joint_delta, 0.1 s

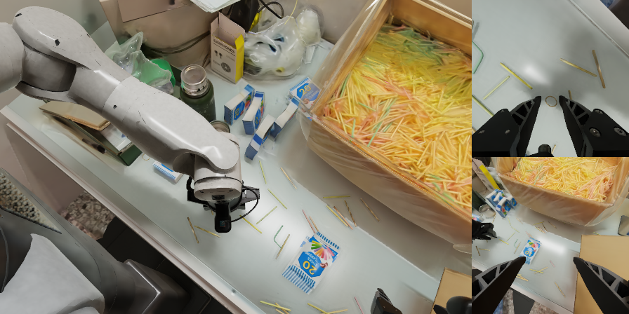R joints -129 -62 147 -127 -9 53 81, 244 -405 240, 51 22 -83, 35 -93 -4, 82. L joints 37 -79 11 -88 28 32 -69, 260 -62 13, 1 0 -100, -60 80 -1, 32. Camera 102 -204 776, 32 23 -92, 58 -82 0

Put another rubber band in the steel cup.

L501500502503501500501498
